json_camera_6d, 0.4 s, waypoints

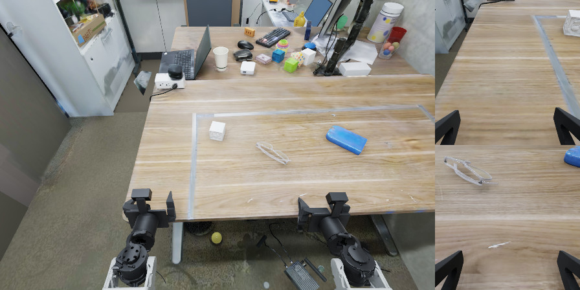R 302 174 667, -2 -47 88, 100 0 3, 89. L -188 154 650, -2 -51 86, 100 -2 1, 89. Camera 665, 0 -63 -78
{"right": {"position": [0.302, 0.174, 0.667], "rotation": [0.010, -0.884, -0.467, 1.000, -0.002, 0.026], "gripper": 0.089}, "left": {"position": [-0.188, 0.154, 0.650], "rotation": [-0.014, -0.858, -0.514, 1.000, -0.024, 0.013], "gripper": 0.089}}

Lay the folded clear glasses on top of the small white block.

{"right": {"position": [0.302, 0.174, 0.667], "rotation": [0.010, -0.884, -0.467, 1.000, -0.002, 0.026], "gripper": 0.089}, "left": {"position": [-0.176, 0.142, 0.646], "rotation": [-0.017, -0.840, -0.542, 0.996, 0.035, -0.086], "gripper": 0.069}}
